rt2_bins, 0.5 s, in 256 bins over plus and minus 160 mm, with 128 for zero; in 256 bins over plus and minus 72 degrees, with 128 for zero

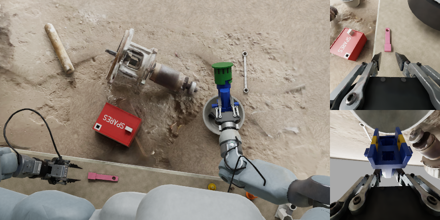R 476 -131 173, 93 14 -34, -19 97 -12, 34. L 117 362 155, 1 -66 -75, -100 -3 1, 39. Camera 100 44 1551, 21 3 -98, 14 -99 0

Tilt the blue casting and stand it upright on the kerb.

0 127 128 168 127 128 129 255 128 128 128 128 128 128 155
